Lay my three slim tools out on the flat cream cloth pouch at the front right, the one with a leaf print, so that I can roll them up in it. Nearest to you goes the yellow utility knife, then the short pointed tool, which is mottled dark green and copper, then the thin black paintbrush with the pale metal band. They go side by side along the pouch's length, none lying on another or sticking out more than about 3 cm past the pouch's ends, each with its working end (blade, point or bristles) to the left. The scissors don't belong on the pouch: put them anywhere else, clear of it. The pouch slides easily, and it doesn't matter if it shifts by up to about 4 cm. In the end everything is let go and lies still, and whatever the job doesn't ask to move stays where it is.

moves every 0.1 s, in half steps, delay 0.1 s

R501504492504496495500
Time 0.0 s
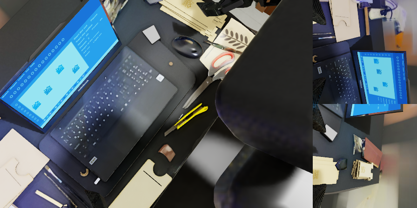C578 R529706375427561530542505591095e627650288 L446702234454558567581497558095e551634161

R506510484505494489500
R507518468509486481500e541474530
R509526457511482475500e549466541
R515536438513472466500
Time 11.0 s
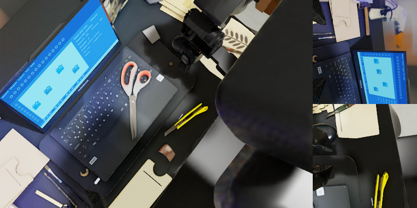C578 R530735330499600499432499427027e593621364 L446702234454558567581497558095e551634161

R615512575502456499500
R610514574503458498500
R590524561503468498500
R571530548502476499500
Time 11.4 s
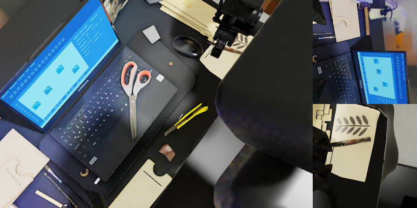C578 R552738344499600500459499409027e604612366 L446702234454558567581497558095e551634161

R543530526500486497500
R525530514500494497500
R507518503
R507508500
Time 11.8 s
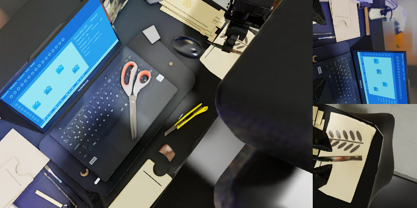C578 R559743349500600500468500405027e607612365 L446702234454558567581497558095e551634161

R503502498
hold
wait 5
R496506498500498500500
R492512496500494500500
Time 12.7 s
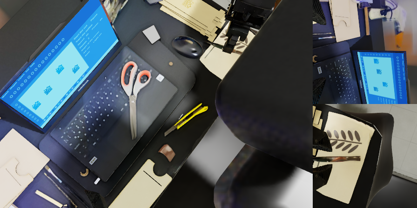C578 R559744349500600500468500405027e606612365 L446702234454558567581497558095e551634161

R492522496
R496526498
R500524497
R502518499
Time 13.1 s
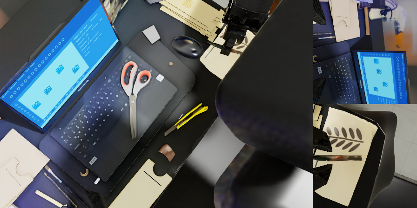C578 R558748349500600500470500404027e604614365 L446702234454558567581497558095e551634161

R502510499500500500473
R500504500500500500473
R500502500500500500481
R500502500500500500489
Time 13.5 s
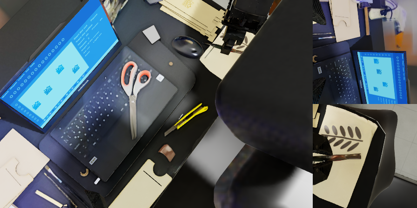C578 R558749348500600500470500404012e603616365 L446702234454558567581497558095e551634161

R500500500500500500489
R500500500500500500489
R500486500
R500472500
R500450503500490500490
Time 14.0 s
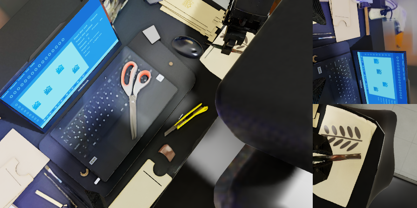C578 R559748348500600500471500404012e604615365 L446702234454558567581497558095e551634161

R496434505501484502490
R495442506501474502490
R497458507501466502490
R499476506501456502490
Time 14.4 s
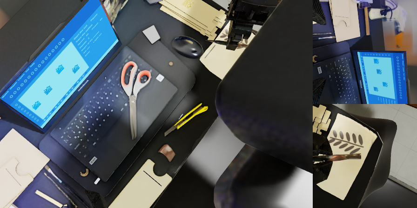C578 R560738348501600500486500401012e607609366 L446702234454558567581497558095e551634161

R504488502500448500490
R504498499500444500490
R503504498498442501490
R508510497498442501490
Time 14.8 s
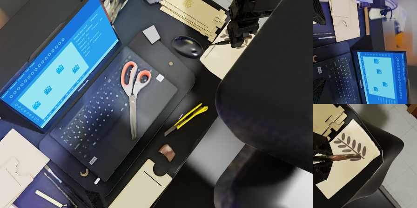C578 R561737349500600500524500403012e606607367 L446702234454558567581497558095e551634161

R509514499500442500490
R508518497500444500490
R505518497500446500490e499506498
R508516497499456498490e500506497
